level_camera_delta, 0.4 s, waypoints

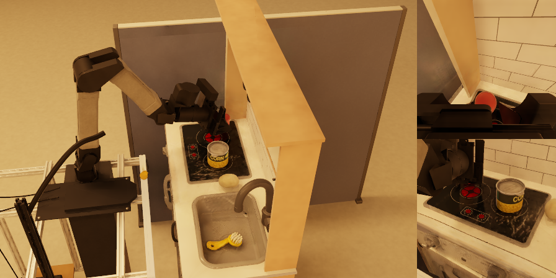R 46 978 1212, 83 34 44, 46 0 -89, 62. Camera 1074, 0 65 76, 100 0 0

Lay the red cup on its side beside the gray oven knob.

R500500500500500500445
